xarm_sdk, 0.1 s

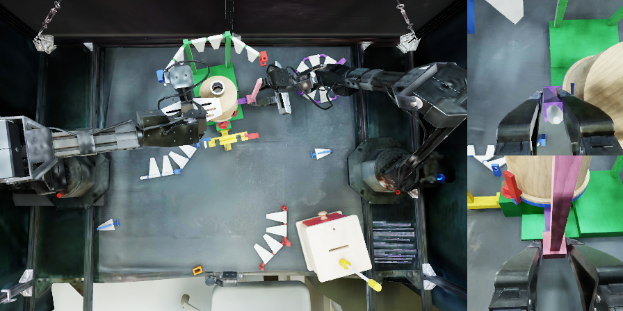R 228 -72 47, -15 87 -48, 98 18 1, 23. L 189 106 126, 53 11 -84, 20 -98 0, 14. Camera -20 6 857, 9 -2 -100, -1 -100 2
right.set_servo_cartesian([228.0, -71.9, 47.4, 179.3, -61.6, 100.7])
right.set_gripper_position(322)
left.set_servo_cartesian([188.8, 105.6, 125.9, -179.9, -32.5, 11.7])
left.set_gripper_position(195)

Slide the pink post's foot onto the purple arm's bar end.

right.set_servo_cartesian([228.1, -74.0, 48.6, 178.5, -61.7, 101.7])
right.set_gripper_position(0)
left.set_servo_cartesian([188.8, 105.6, 125.9, -180.0, -32.6, 11.7])
left.set_gripper_position(187)
